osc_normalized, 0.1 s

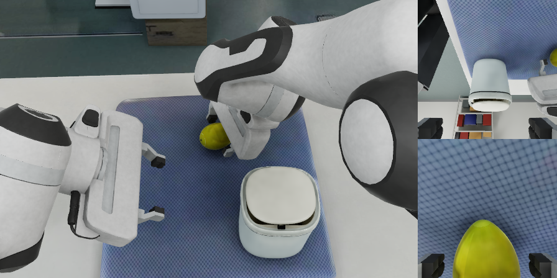R 604 -22 92, -15 40 -90, -94 -34 0, 77. L 390 83 262, 1 -82 -57, 100 2 -1, 76. Camera 59 10 874, 56 -1 -83, -2 -100 0

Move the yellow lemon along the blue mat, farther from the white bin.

[0.005, -0.012, 0.037, 0.000, 0.000, 0.000, -0.99, 0.000, 0.000, 0.000, 0.000, 0.000, 0.000, -1.00]
